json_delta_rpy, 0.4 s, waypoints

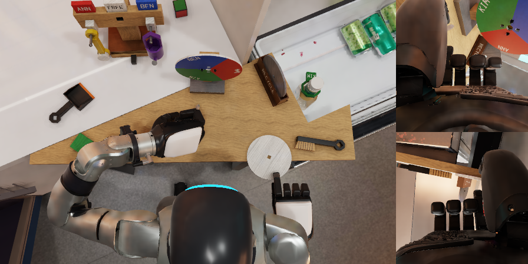R 105 -177 12, 74 45 -50, 50 14 86, 33, tips -65 76 186, -70 126 191, -56 85 122, -74 95 116, -93 101 109. L 262 57 60, 56 -21 -80, 33 94 -2, 39, tips -25 -66 197, -26 -126 203, -29 -83 134, -49 -87 131, -70 -93 128. Camera 81 27 878, 18 0 -98, -1 -100 0

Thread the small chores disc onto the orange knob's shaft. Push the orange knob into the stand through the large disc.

{"right": {"position": {"x": -0.1, "y": 0.1, "z": 0.0}, "rotation": {"roll": 0.0, "pitch": 0.1, "yaw": 0.0}, "grip": 0.32, "thumb": {"thumb_x": -0.1, "thumb_y": -0.8, "thumb_z": 0.2}, "index": {"index_x": -0.1, "index_y": 0.5, "index_z": 0.2}}, "left": {"position": {"x": -19.0, "y": -5.3, "z": -6.1}, "rotation": {"roll": -0.2, "pitch": -3.2, "yaw": -1.6}, "grip": 0.49, "thumb": {"thumb_x": 0.0, "thumb_y": -0.6, "thumb_z": -0.2}, "index": {"index_x": 0.0, "index_y": 0.6, "index_z": -0.2}}}
